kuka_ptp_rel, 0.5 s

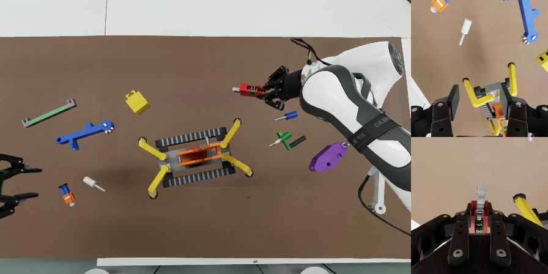R joints -2 30 13 -97 33 133 88, 685 -191 75, 9 51 -86, -98 18 0, 25. L joints 23 -29 -16 -133 -27 102 -62, 416 390 260, 2 -32 -95, 99 -13 7, 53. Camera 462 0 748, 11 0 -99, 0 -100 0

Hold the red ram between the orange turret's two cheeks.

R: PTP_REL {A1 -0.72, A2 -5.22, A3 0.78, A4 -2.49, A5 1.03, A6 0.19, A7 -1.65}
R: GRIP(0.4)
L: PTP_REL {A1 -2.35, A2 -5.03, A3 4.10, A4 -5.79, A5 -9.71, A6 3.33, A7 6.01}
L: GRIP(38.7)
